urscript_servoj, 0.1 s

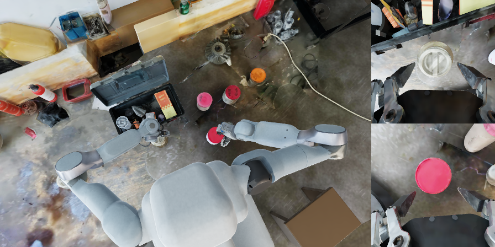R joints -91 13 2 118 44 -38 0, 196 -308 135, 15 15 -98, 71 -71 0, 101. L joints -3 -59 74 -100 -141 25 -67, 342 48 171, 0 -1 -100, -26 -97 1, 100. Camera 101 -19 1476, 18 -9 -98, -42 -91 0
servoj([-1.5858, 0.2198, 0.0380, 2.0651, 0.7610, -0.6586, 0.0062]) # right
rq_move(0) # right
servoj([-0.0446, -1.0332, 1.2882, -1.7523, -2.4682, 0.4329, -1.1619]) # left
rq_move(3) # left

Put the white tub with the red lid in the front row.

servoj([-0.0546, -1.0284, 1.2833, -1.7658, -2.4830, 0.4321, -1.1751]) # left
rq_move(0) # left
